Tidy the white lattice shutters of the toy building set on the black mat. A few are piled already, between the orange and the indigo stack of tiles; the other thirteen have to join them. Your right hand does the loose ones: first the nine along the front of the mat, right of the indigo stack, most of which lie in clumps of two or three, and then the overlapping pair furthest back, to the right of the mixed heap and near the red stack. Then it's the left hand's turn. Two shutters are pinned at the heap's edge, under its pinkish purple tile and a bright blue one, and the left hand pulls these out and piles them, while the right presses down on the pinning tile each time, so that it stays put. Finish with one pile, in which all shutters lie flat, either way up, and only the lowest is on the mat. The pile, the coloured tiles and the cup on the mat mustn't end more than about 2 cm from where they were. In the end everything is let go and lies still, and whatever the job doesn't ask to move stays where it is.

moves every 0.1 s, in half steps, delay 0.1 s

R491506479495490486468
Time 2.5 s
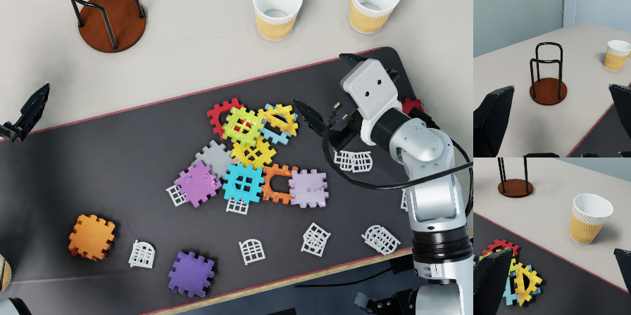C571 R524704344436532569571491570082e559697269 L434687340545516588589500454082e437681261

R483512461492482473468
R476518447488476464481
R474522446486476464500
R476524447486476464500
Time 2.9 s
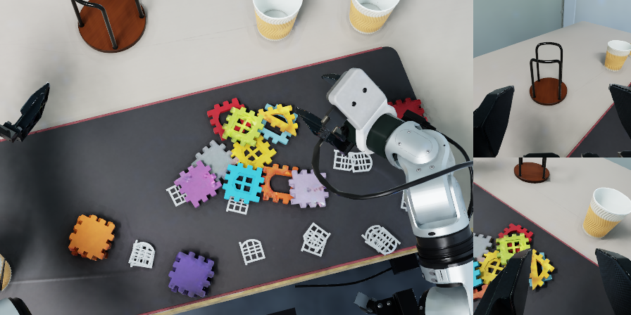C571 R521705337434547559559484579051e562694269 L434687340545516588589500454082e437681261

R478520447486476464500
R478518447487474462500
R479518450487476462500
R481522450487476462500
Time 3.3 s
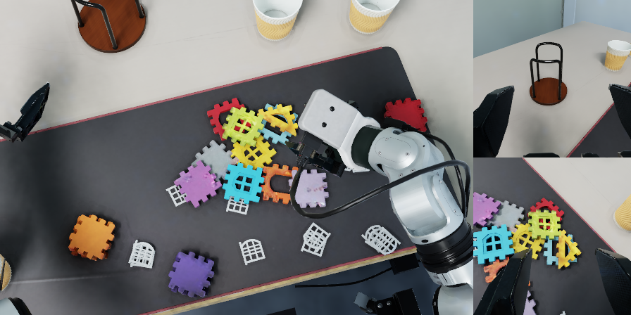C571 R517707328437563546543479588051e564690271 L434687340545516588589500454082e437681261

R484522449487478462500
R486522449487478462500
R486522449487478462500
R487522452487478462500
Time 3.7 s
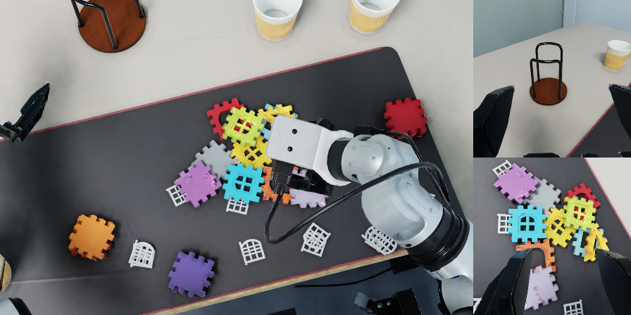C571 R512710318448580529520479596051e563683276 L434687340545516588589500454082e437681261

R487522452487480462500
R489526452487480462500
R489526452489480462500
R490530454489478462500
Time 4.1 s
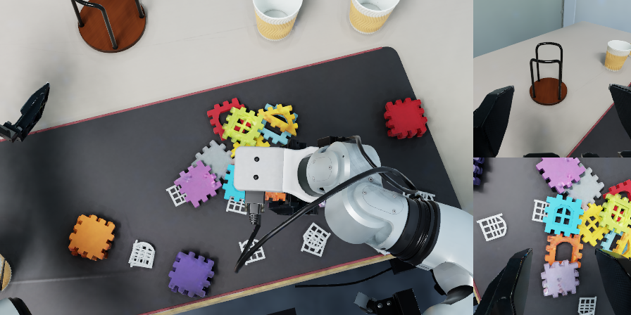C571 R509713309464592515500483599051e559677281 L434687340545516588589500454082e437681261

R490530458489480460500
R491536461489480460500
R494538466489482462500
R502528482494490474500
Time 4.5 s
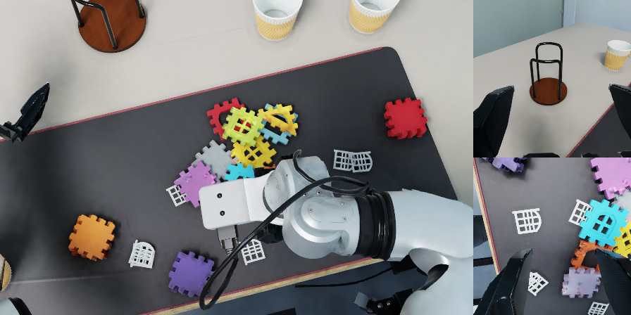C571 R506717301481598505482491598051e552673286 L434687340545516588589500454082e437681261

R500522490497494479500
R498520491496494483500
R494520492498492483500
R497518497499494485500
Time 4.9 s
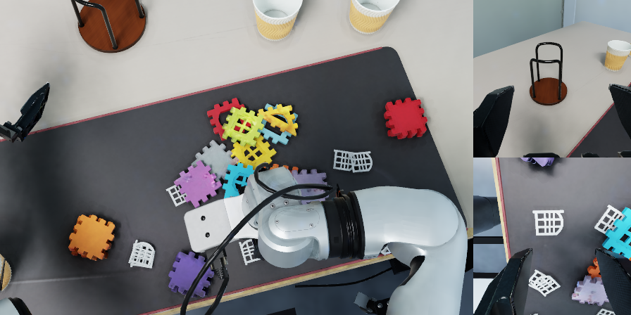C571 R506723296496600499473500596051e545672288 L434687340545516588589500454082e437681261

R497508503502498490500
R497506505
R495506505
R493508502504502501500
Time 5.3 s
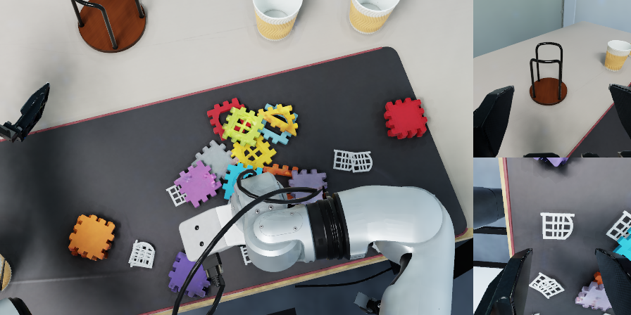C571 R506724295501600498470502595051e542673289 L434687340545516588589500454082e437681261

R494512501
R494510501502502499500
R495506503e491496502
R496502507
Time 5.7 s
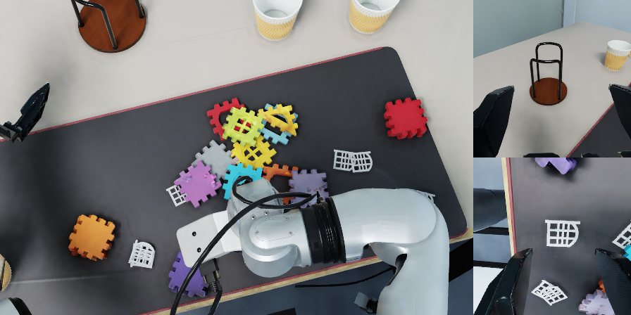C571 R505727294501600499469501595051e541674289 L434687340545516588589500454082e437681261

R499498506
R499498506
R496496507
R498496508
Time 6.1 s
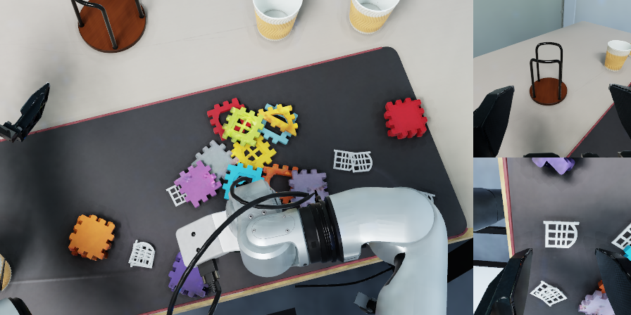C571 R505727294502600498470502595051e541673289 L434687340545516588589500454082e437681261

R499498506
R497498503
hold
hold
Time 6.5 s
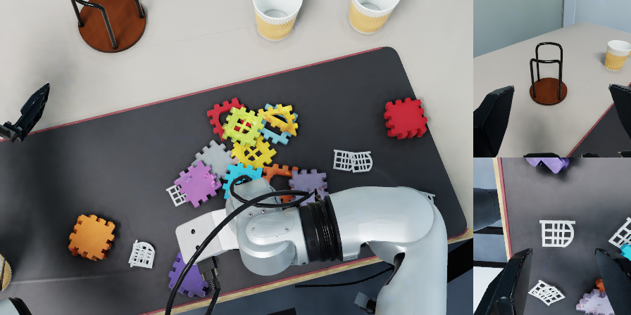C571 R505727295502600499471501596051e541673289 L434687340545516588589500454082e437681261

hold
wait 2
R499514494500498502495
R498528489500498502495
R499534487500498500493
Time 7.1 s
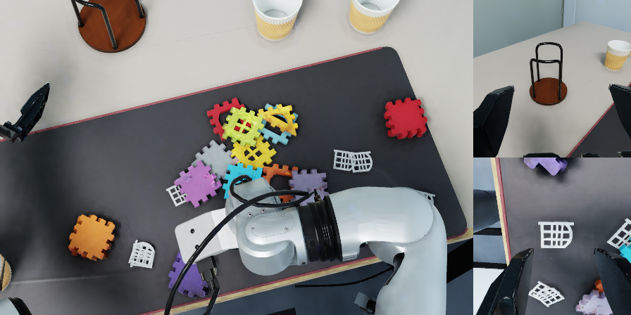C571 R505729294501600498471502596046e541674289 L434687340545516588589500454082e437681261

R498530493502500500495
R502524500
R503520503
R503512503502500499495
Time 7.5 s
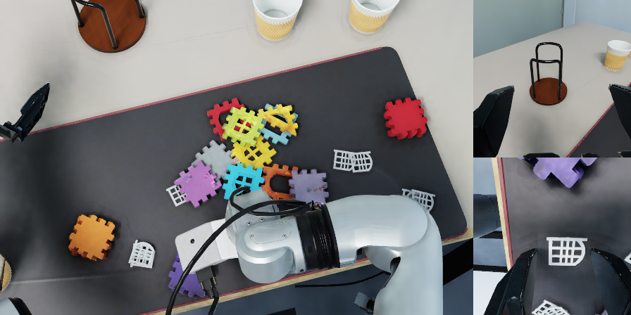C571 R504732293500600499471501596042e540678288 L434687340545516588589500454082e437681261

R502508500500498498495
R502506500500498498492
R502506499500498500492
R502506499500498500492
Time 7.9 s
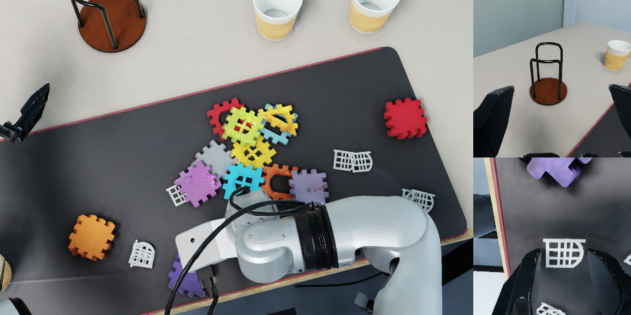C571 R504733293500600499472501596034e540678288 L434687340545516588589500454082e437681261

R502504499500498500492
R503504497499500498492
R503504497499500498495
R503504497498500500495
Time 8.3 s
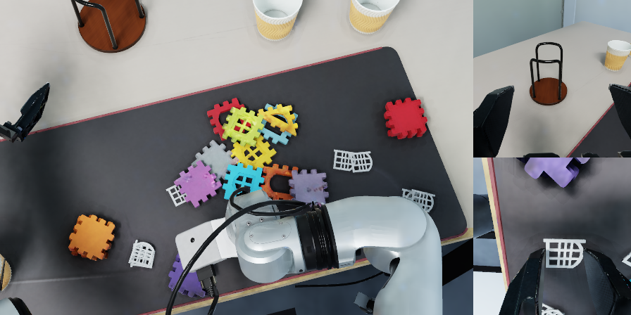C571 R504733293500600500471500596030e540678288 L434687340545516588589500454082e437681261

R503496497498500500506
R503488497
R503466497
R500446500
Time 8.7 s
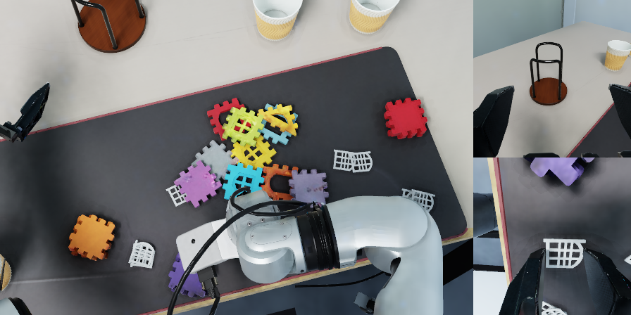C571 R504731293501600500470501596030e541677288 L434687340545516588589500454082e437681261

R498458500
R499480498
R499494498
R498494501
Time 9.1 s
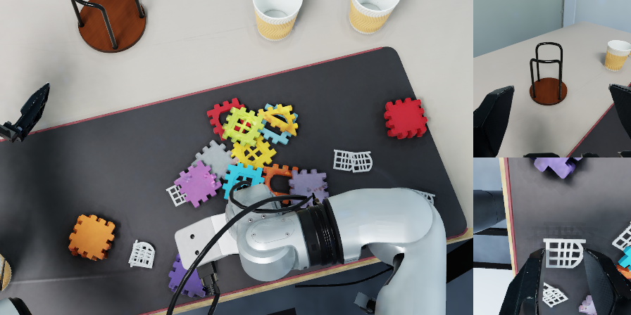C571 R504727293501600499470501595030e541674289 L434687340545516588589500454082e437681261

R498494501
R498494501
R498496501
hold
hold
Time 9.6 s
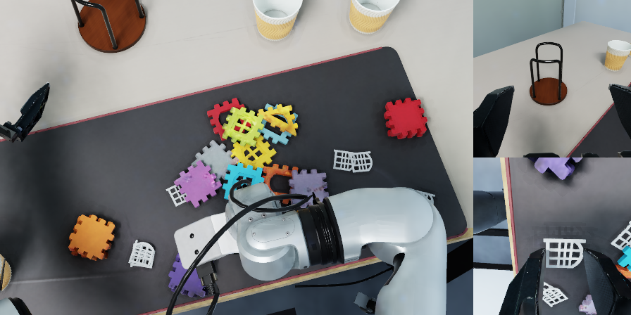C571 R504726293500600499471501596030e540673289 L434687340545516588589500454082e437681261

hold
R483496502502490500500
R467492502502480500500
R446490503500468498500
R438492501499462498500
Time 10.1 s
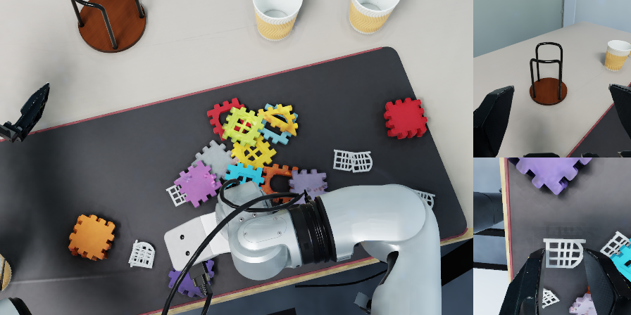C571 R499724294500600500461500592030e536671289 L434687340545516588589500454082e437681261

R431494504499458498500
R433494504499458498500
R433496506500460498500
R440496510502464499500
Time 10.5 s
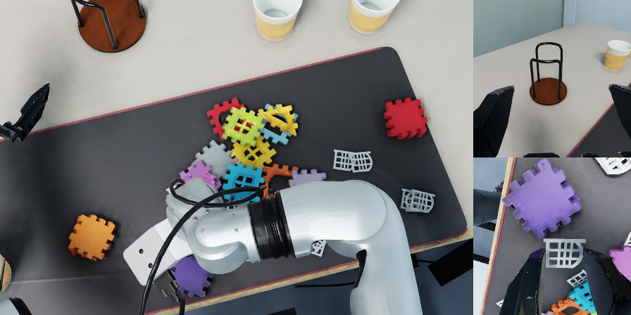C571 R485722293500600498438501579030e526668289 L434687340545516588589500454082e437681261

R458498512502474499500
R466498512502478499500
R469500511502480499500
R471500509502480499500e471484491
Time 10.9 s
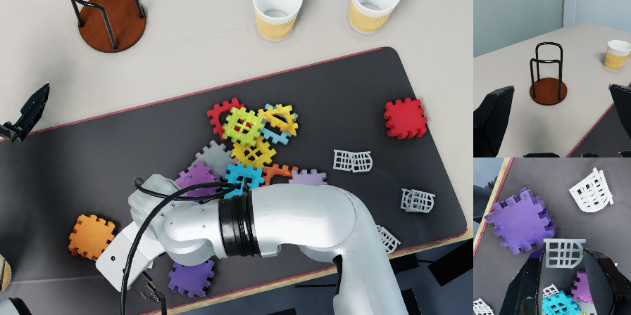C571 R478722294500600498428501569030e520667287 L434687340545516588589500454082e437681261

R477500511504484499500e475484492
R485502504500490500500
R485504501498494500500
R485502504500496500500
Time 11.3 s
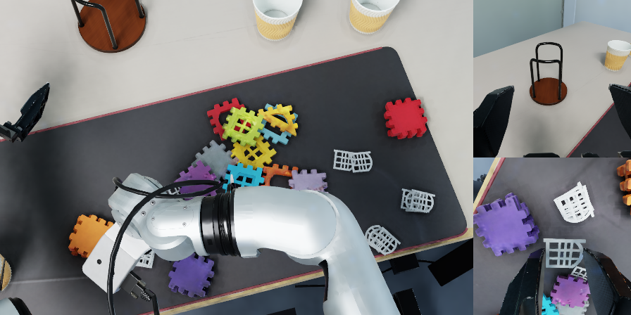C571 R474722295500600500422500562030e515666286 L434687340545516588589500454082e437681261

R485502504500494498500
R486500505
R492500506
R499500506
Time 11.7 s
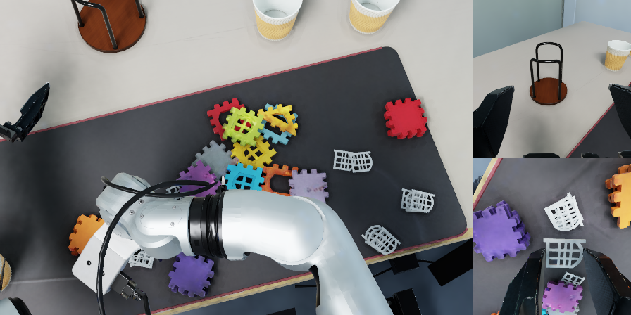C571 R470722295500600499420500560030e513666285 L434687340545516588589500454082e437681261

R501502504
hold
R503502503
R503500503
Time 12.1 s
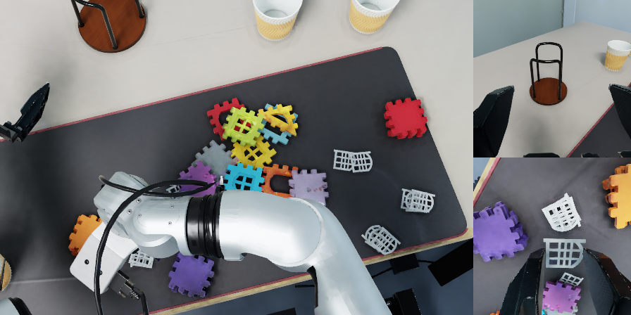C571 R470722295500600499420501560030e513666284 L434687340545516588589500454082e437681261

hold
hold
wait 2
R494512492
R485520484
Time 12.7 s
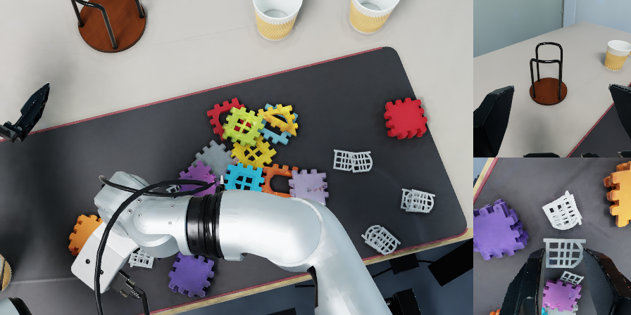C571 R471722295501600500420501560030e512666284 L434687340545516588589500454082e437681261

R487520487
R492522492
R495524495
R493524494
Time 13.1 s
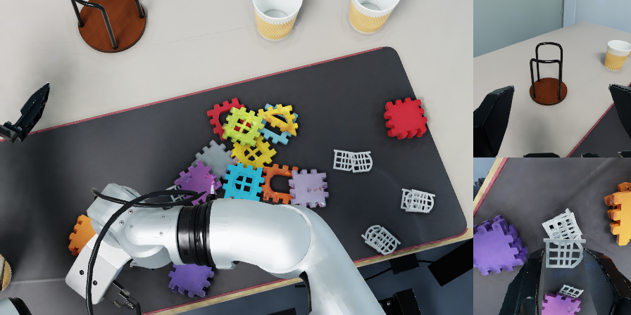C571 R468725292501600499419501559030e510668283 L434687340545516588589500454082e437681261

R496516499
R498514500
R500518500
R500520500
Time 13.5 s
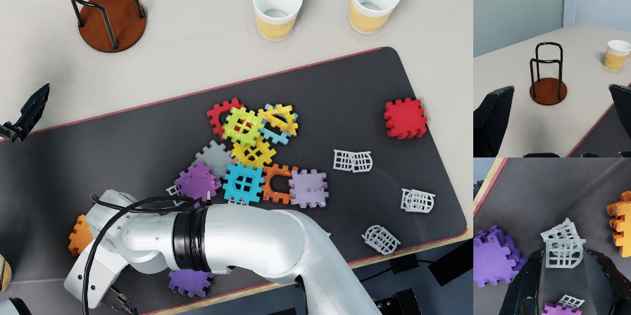C571 R468728291501600499420501560030e509670282 L434687340545516588589500454082e437681261

R500516500
R500514500
R500516500
R500512500500500500514
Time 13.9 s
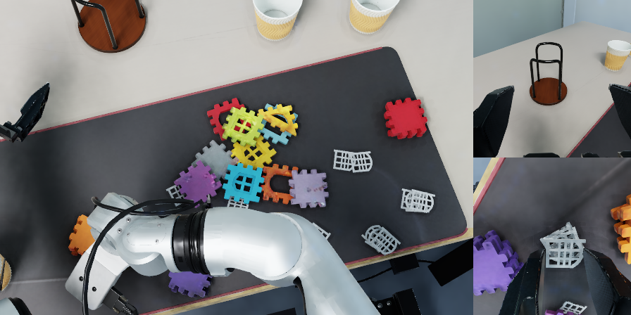C571 R468729291501600499420501560030e509671282 L434687340545516588589500454082e437681261

R500508500502500500511
R500506500502498500506
R500506500
R502504500
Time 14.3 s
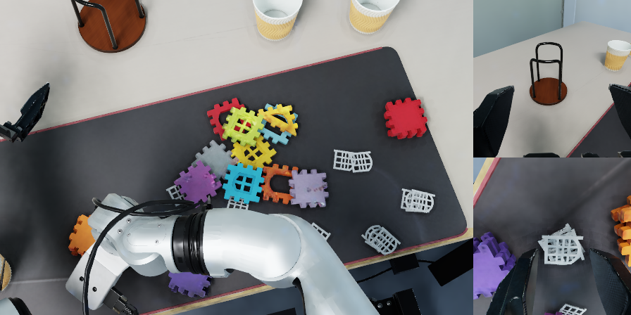C571 R467730292500600500420500560040e509671281 L434687340545516588589500454082e437681261

R502504500
hold
hold
hold
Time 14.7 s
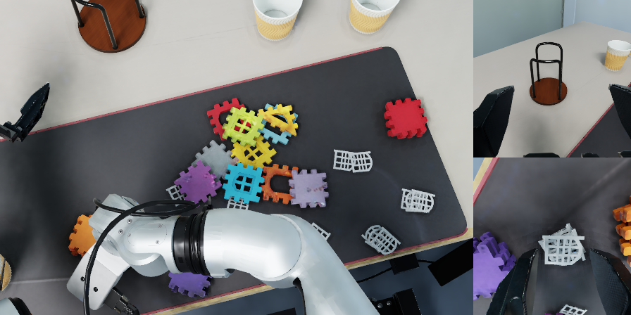C571 R468731292501600500420500560040e509671281 L434687340545516588589500454082e437681261

hold
R500490500
R500480500
R504462499500500500507
R508450500498500500507
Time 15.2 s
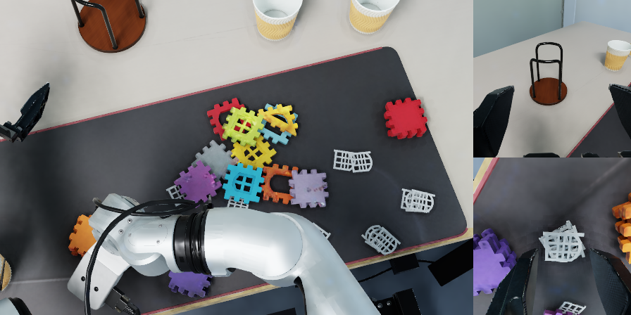C571 R468729292501600501420500560042e510670282 L434687340545516588589500454082e437681261

R535460498
R561478496496496501500
R549490493
R546498487496492501500
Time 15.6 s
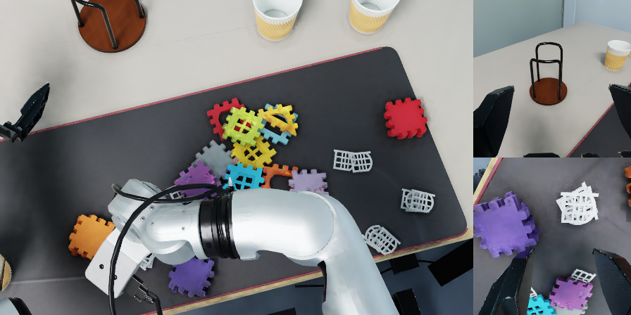C571 R476723295502600502420500560047e517666286 L434687340545516588589500454082e437681261

R558498491496494501500
R570498499
R570500492498492501500
R571500495498492501500
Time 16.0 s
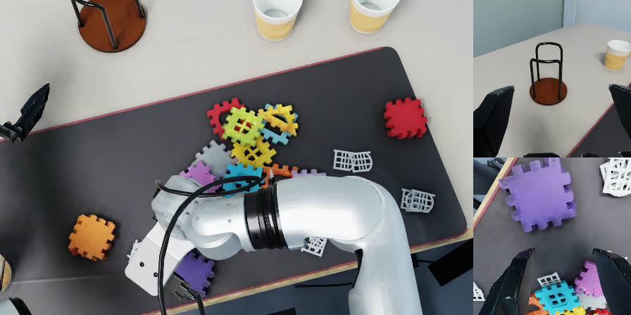C571 R487723295501600501419501559047e529664289 L434687340545516588589500454082e437681261

R573500495498492501500
R571500497498490501500
R570500499500490500500
R570498499500490500500
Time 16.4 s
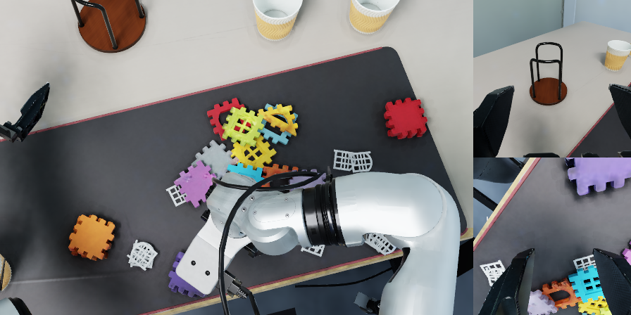C571 R502723296501600500418501557047e543663289 L434687340545516588589500454082e437681261

R570502499498490501500
R566504500498490501500
R556504499498490501500
R532502497500492502500
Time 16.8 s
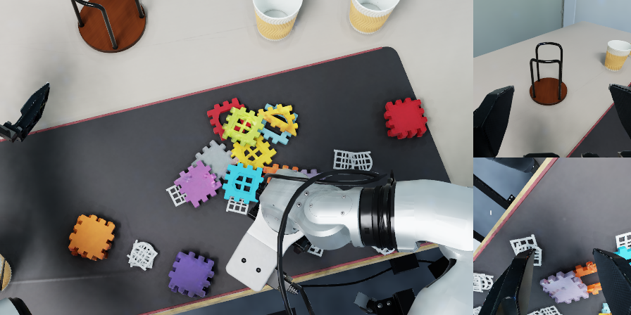C571 R517723297501600500416501554047e555661285 L434687340545516588589500454082e437681261

R523508497500494502500
R523512499
R527512500
R522510501
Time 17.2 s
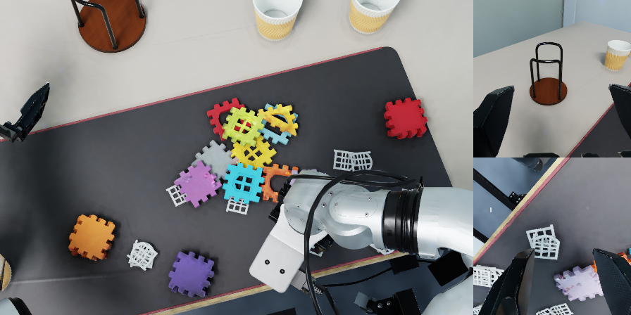C571 R521725297501600500415501553047e560660282 L434687340545516588589500454082e437681261

R516508500
R515510499
R512510501
R512510501
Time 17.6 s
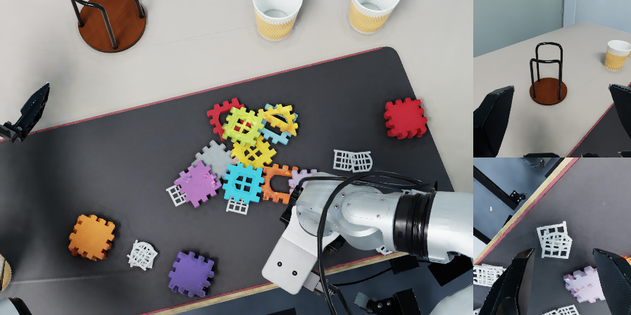C571 R524727297501600499414501552047e562661281 L434687340545516588589500454082e437681261

R512510501
R510508500
R506504501
hold
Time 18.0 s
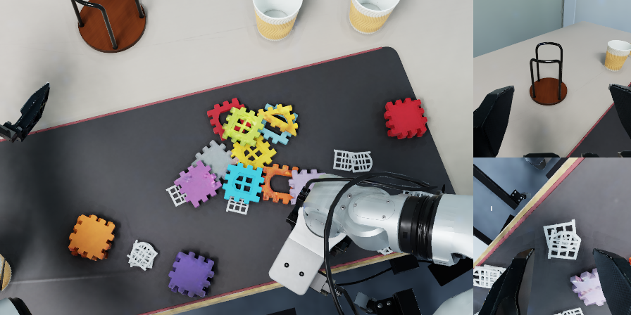C571 R526728297501600500414501552047e563661280 L434687340545516588589500454082e437681261

hold
hold
R500512500
R501522502
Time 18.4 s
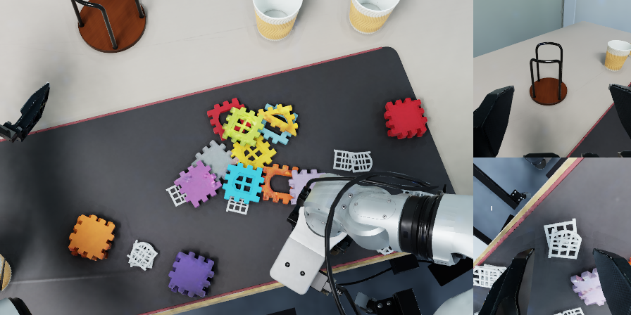C571 R526728297500600499414501552047e563661280 L434687340545516588589500454082e437681261

R501526504
R501524504
R500518502
R500514500
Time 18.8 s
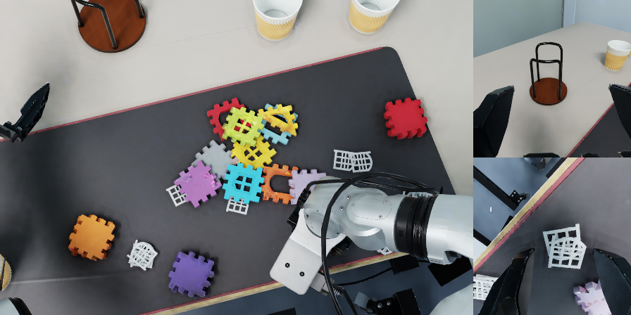C571 R526732297500600499415501552047e562663281 L434687340545516588589500454082e437681261

R498508500500498500495
R498504500500498500495
R500504498498500500492
R501504496499500498492
